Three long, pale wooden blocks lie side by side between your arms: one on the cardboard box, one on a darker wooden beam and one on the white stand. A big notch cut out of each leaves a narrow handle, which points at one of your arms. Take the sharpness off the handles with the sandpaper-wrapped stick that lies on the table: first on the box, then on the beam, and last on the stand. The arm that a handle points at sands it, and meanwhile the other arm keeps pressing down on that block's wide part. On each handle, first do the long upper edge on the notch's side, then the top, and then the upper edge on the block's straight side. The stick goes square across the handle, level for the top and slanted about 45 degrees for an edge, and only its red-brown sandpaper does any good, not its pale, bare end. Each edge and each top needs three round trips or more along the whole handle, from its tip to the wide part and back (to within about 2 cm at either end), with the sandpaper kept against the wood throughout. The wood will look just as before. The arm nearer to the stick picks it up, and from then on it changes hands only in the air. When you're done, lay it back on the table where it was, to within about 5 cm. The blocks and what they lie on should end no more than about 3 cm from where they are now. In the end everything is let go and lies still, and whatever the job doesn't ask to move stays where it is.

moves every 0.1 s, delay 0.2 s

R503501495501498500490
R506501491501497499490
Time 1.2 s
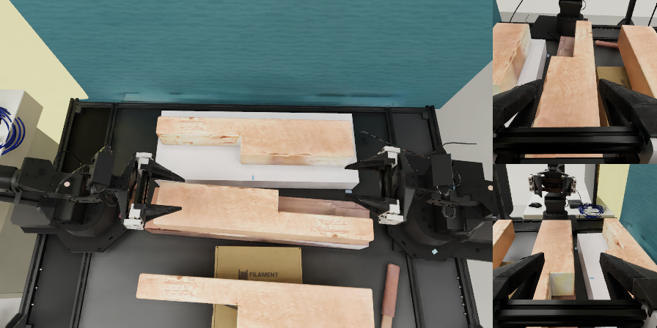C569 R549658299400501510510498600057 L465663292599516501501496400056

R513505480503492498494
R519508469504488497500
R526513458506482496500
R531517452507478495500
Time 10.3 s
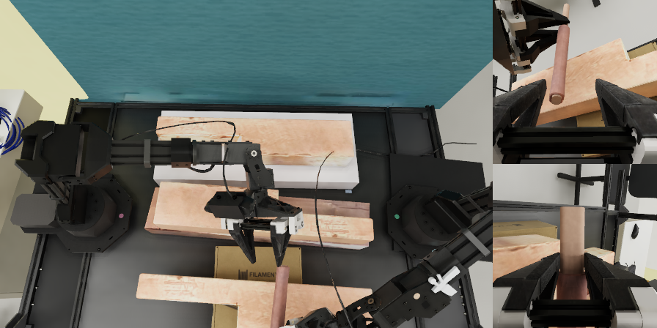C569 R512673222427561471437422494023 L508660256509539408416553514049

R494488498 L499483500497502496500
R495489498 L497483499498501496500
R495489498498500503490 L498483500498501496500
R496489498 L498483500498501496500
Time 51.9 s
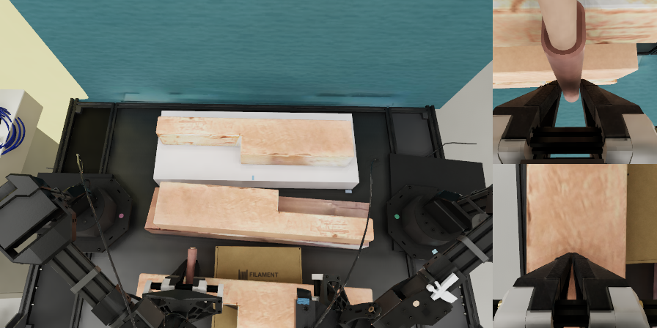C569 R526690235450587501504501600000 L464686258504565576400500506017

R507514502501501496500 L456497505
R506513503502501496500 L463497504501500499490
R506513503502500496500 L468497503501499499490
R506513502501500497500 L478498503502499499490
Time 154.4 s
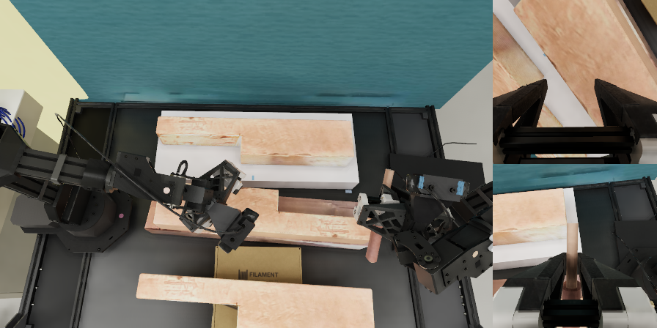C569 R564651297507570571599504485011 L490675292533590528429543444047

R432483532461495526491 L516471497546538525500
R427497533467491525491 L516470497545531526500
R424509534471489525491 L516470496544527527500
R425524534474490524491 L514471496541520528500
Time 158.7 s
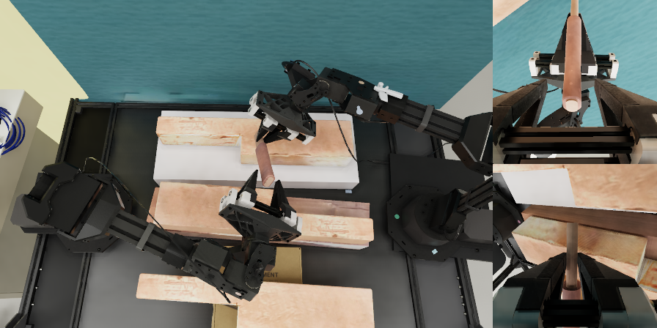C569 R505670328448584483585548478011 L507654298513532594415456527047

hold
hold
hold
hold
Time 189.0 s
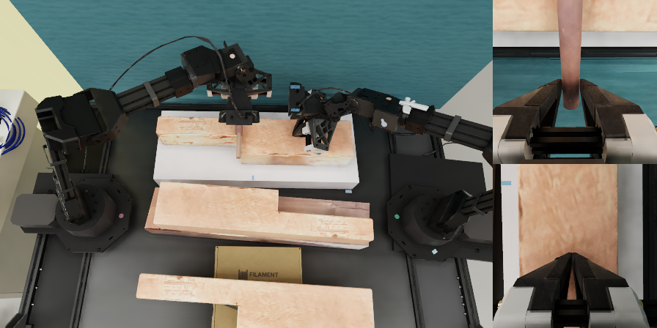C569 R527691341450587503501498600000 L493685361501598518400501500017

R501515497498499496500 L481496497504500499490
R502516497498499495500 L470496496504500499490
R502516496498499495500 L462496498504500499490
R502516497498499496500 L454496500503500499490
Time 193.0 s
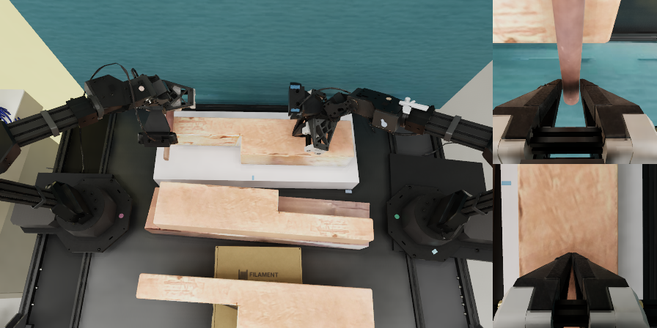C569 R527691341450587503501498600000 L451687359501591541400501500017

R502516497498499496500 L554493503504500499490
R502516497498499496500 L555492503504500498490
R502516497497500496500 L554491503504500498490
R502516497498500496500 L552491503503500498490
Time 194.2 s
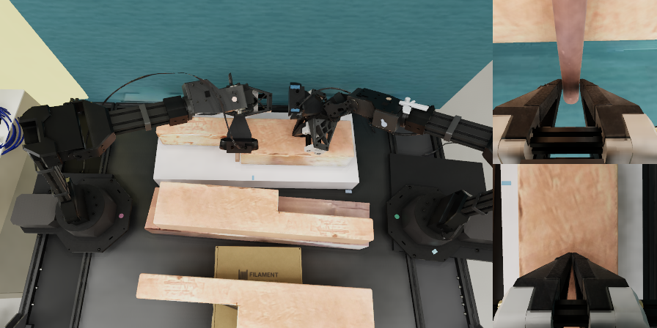C569 R527691341450587503501498600000 L493687359499587549400499500017

R502516496497499496500 L481487504505500497490
R501516496498499496500 L472488503504499498490
R502516497498499496500 L463488504504499497490
R502516496498499496500 L456489506504499497490
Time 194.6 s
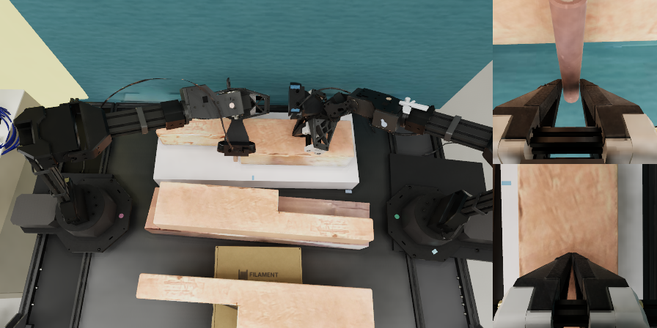C569 R527691341450587503501498600000 L489687359500585552400499502018

R502515497498500496500 L448489508504498497490
R502516497498499495500 L445489509504498497490
R501517497498499495500 L444490508504499497490
R501516496498499496500 L443492507504499497490
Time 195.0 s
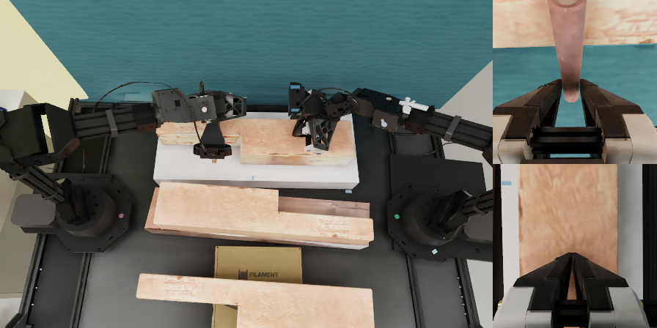C569 R527691341450587503501498600000 L474687358501584554400500502017

R502516496498499496500 L445494507504499498490
R502516497498499496500 L447494506503499499490
R501516497498499496500 L453496505503499499490
R502516497497499495500 L458495506503499499490
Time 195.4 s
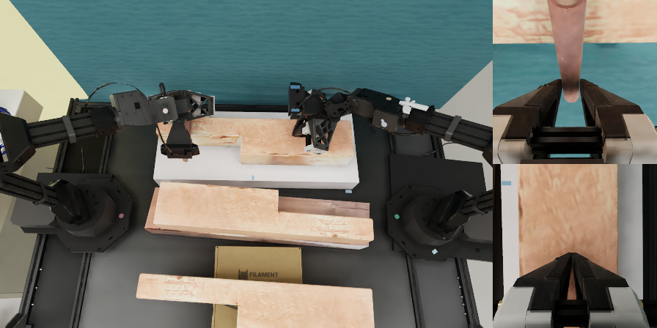C569 R527691341450587503501498600000 L455687359502583556400501501017

R502515497498499496500 L466496505504500499490
R501515497498499496500 L473496505504500500490
R501516497498499496500 L483497504505500500490
R502515497498500496500 L491498504506499500490
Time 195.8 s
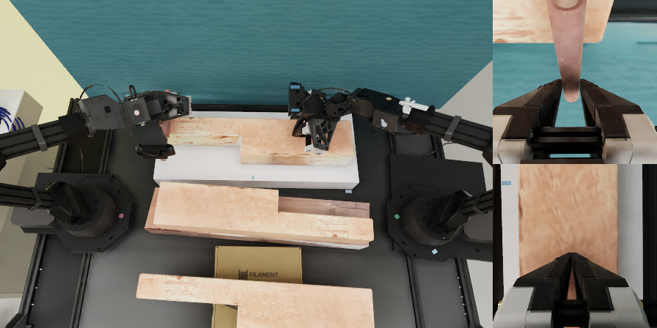C569 R527691341450587503501498600000 L443687359502581559400502501017

R502516497498499496500 L501497504505499500490
R502516497498499496500 L511496504505500500490
R501515497498499496500 L523496502504500500490
R501515497498499496500 L533494502503500499490
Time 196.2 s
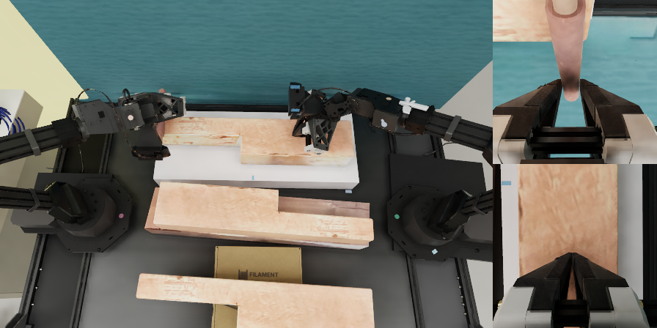C569 R527691341450587503501498600000 L442687360501578563400501500018

R502515497498499496500 L542493502
R502516497498499496500 L546492503503500499490
R502516497498499495500 L551493504503500499490
R502516497498499495500 L554493504504500499490
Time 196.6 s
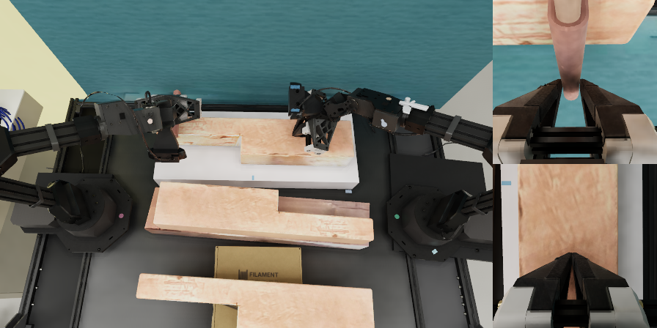C569 R527691341450587503501498600000 L455687359501577564400501501017

R502516497498499496500 L554492503504500499490
R501516497498499496500 L555491503504500499490
R502516497498500496500 L552491503503500498490
R502516497498499495500 L550490503503500498490
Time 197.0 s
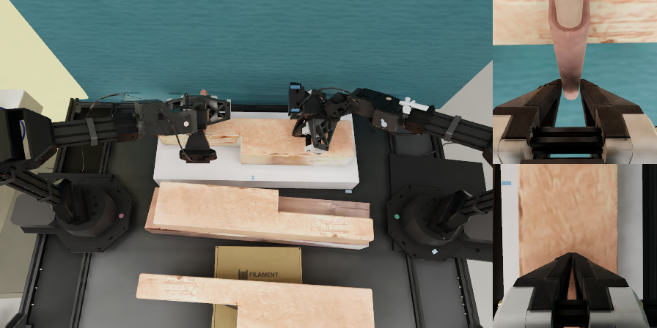C569 R527691341450587503501498600000 L474687360501575566400500501017

R502516497498499496500 L543489503503499498490
R502516496498499496500 L538487503503499497490
R502516497498499496500 L529488503504499497490
R502516497498500496500 L522489503505499497490
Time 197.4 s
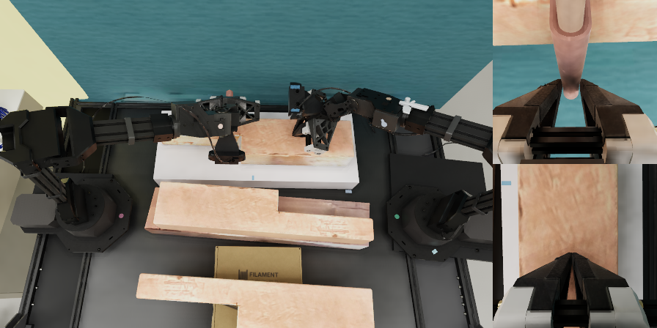C569 R527691341450587503501498600000 L489687360500574567400499501017

R502516497498499495500 L510490504506499497490
R502515497498499496500 L503490503506500497490
R502516497498499496500 L492488504505500498490
R502516497498499496500 L482487504505500498490
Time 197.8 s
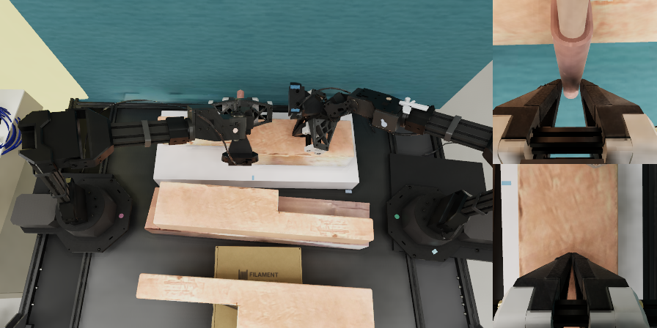C569 R527691341450587503501498600000 L494687360500571571400500500017

R502516497498499496500 L471489504504500498490
R502516497498500496500 L464490505504500497490
R502515497498499496500 L456489505504500497490
R502515497498499496500 L449489508503499498490
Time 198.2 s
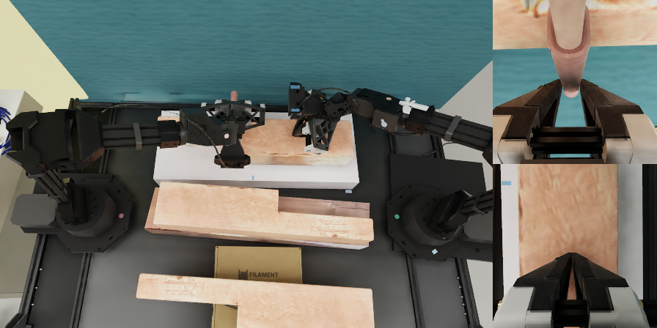C569 R527691341450587503501498600000 L486687359501569573400499502017

R502516497498499496500 L445490509503498498490
R502517497498499495500 L444491508503498497490
R502517497498499495500 L444493507504499498490
R502516497497499495500 L445493506504499498490
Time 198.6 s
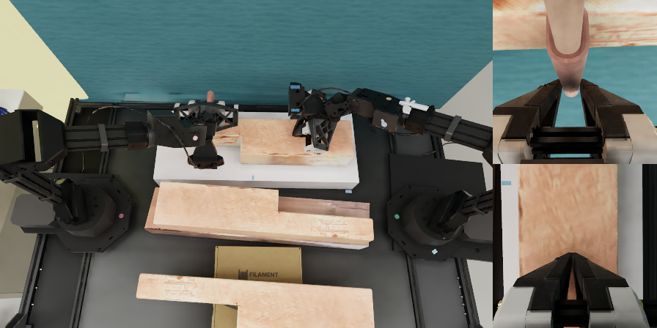C569 R527691341450587503501498600000 L469687359501567574400500502017

R502516497498499496500 L448493506504499498490
R501515497498499496500 L452495506503499498490
R502516497498500496500 L459496506503499499490
R502516497498500496500 L465497505503499499490
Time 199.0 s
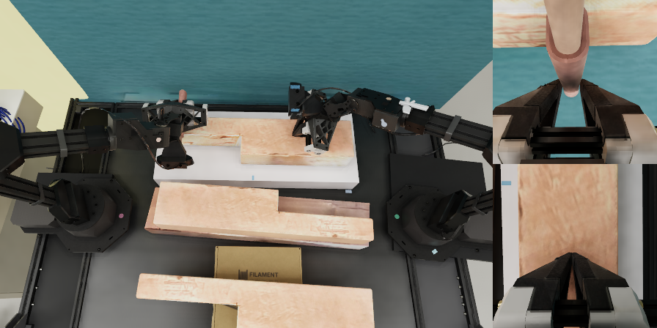C569 R527691341450587503501498600000 L451687359502565576400501502017

R502516496498499496500 L474497505503499500490
R502516497498499496500 L482497504503500500490
R501515497498499496500 L489499504503500501490
R502516497498500496500 L493500504504499500490
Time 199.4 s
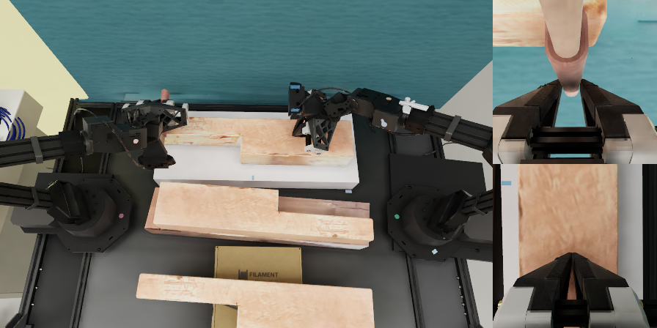C569 R527691341450587503501498600000 L442687359503564577400502501017

R502516497498500496500 L495499505503499500490
R502516497498499495500 L496500504
R501516496498499496500 L497499503
R502516497498499496500 L497499503
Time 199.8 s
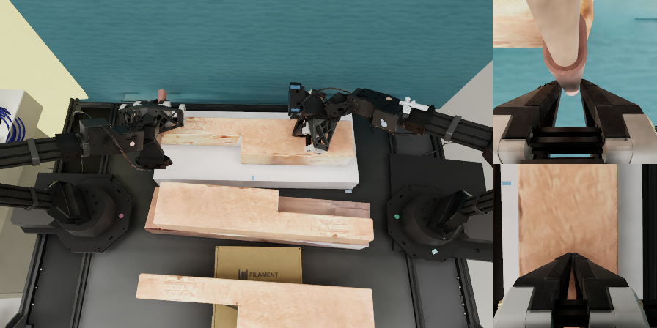C569 R527691341450587503501498600000 L442687360503562579400502502017

R502516497498499495500 L496499503
R502517497497499495500 L497499503
R502516496497499495500 L497500502
R501516497498499496500 L498499502
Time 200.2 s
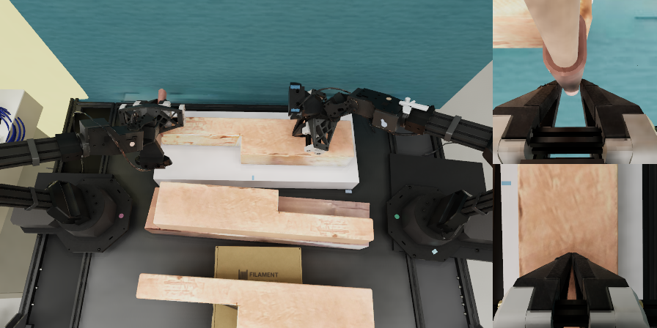C569 R527691341450587503501498600000 L441687360503562579400502502017

R501516496498499496500
R501516497498499496500
R502516497498499496500
R502516496497499496500
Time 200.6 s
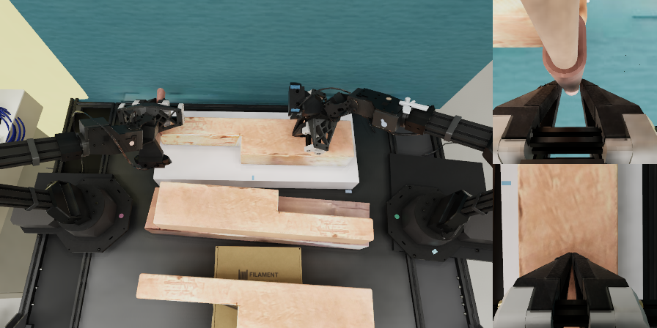C569 R527691341450587503501498600000 L440687360502561579400502501017

R502515497498500496500
R502515496498499496500
R502517497497499495500
R501516497498499496500
R502516496498499496500
R502516497498499495500 L502497500
R502517496498499495500 L503494500
R502516497498500496500 L507490489497500500490
R502516497498499496500 L511487479494500499490
R502517497498499495500 L515489462487501498490
R501516497498499496500 L516493451482501498490
R502516496498499496500 L515495450480501499490
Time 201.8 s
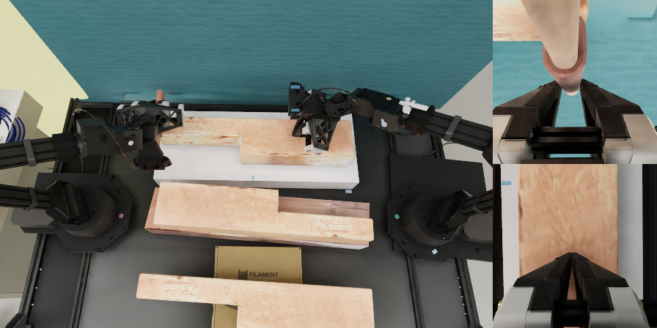C569 R527691341450587503501498600000 L442684354501567574400501500017

R502516497498500495500 L513497452479501500490
R502515497498500496500 L508501467485501500490
R502516496497499496500 L504503480492501500490
R502516496498499496500 L502505490497501499490
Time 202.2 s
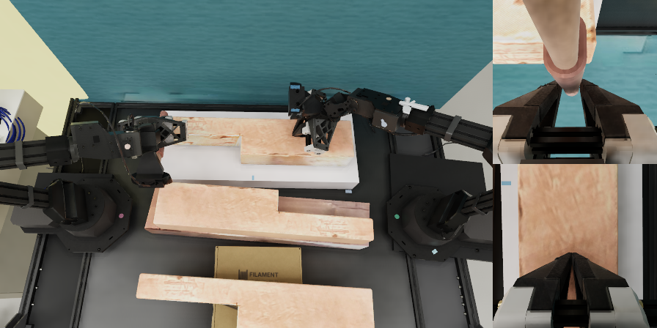C569 R527691341450587503502498600000 L445684339501582557400501499017

R502516497498499495500 L500506494
R502515497498499496500 L498508495
R502516497498499496500 L498508495
R502516496497499496500 L499506496
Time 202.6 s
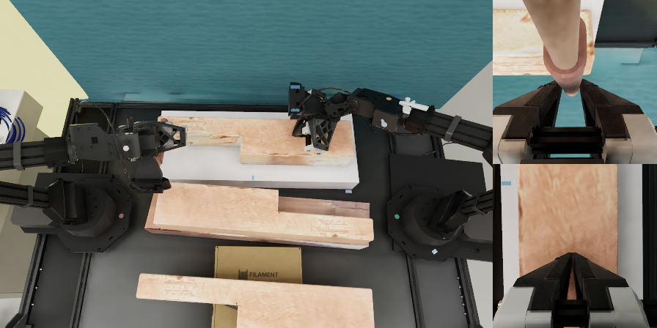C569 R527691341450587503502498600000 L445685337501583555400502500017

R502517497498499495500 L501503497
R502516496498499495500 L501502497496501500490
R502517497497499495500 L501503497492501500490
R501515496498499496500 L501502498483501500490
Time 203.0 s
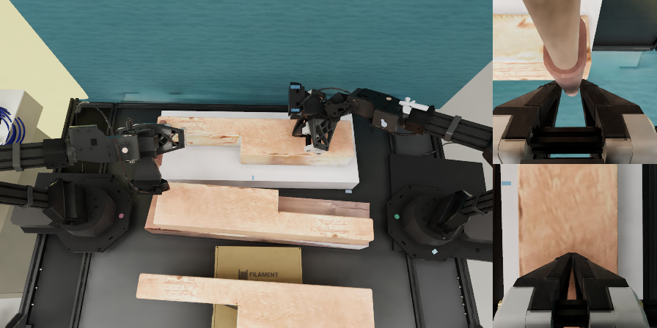C569 R527691341450587503502498600000 L444687336501584554400502500017

R502516497498499496500 L500501499475499499490
R502516497498499496500 L500503498466498499490
R502516497497499496500 L500505496461498500490
R502516497498499496500 L500507495457498501490
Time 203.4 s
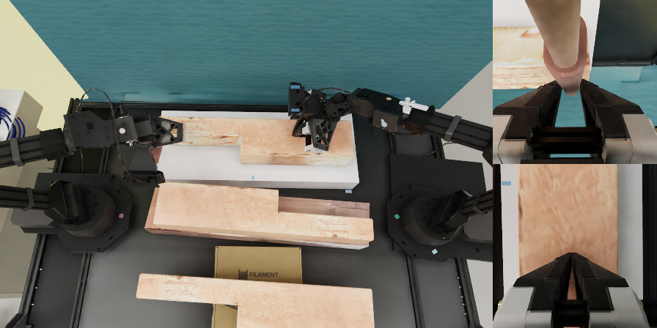C569 R527691341450587503502498600000 L444686337503595532400502502017

R502516496498499495500 L499509492454498501490
R502516496498499495500 L499510491453498501490
R502516496498499496500 L498509492454498502490
R502516497498499496500 L499507493459499501490
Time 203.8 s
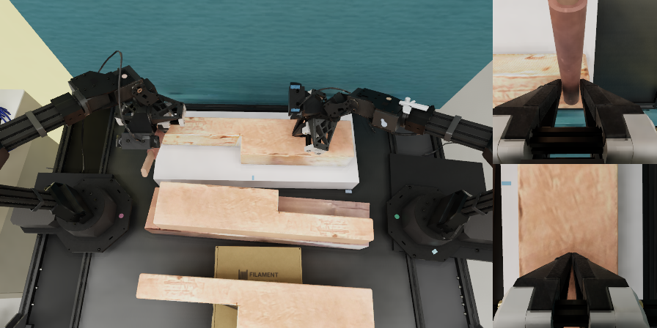C569 R527691341450586503501498600000 L443686337503598483400503500018

R502516497498499496500 L498506494464499501490
R502516497498499495500 L498505495473500501490
R502515497498500496500 L498503497480500501490
R502516496497499495500 L499502497489500501490
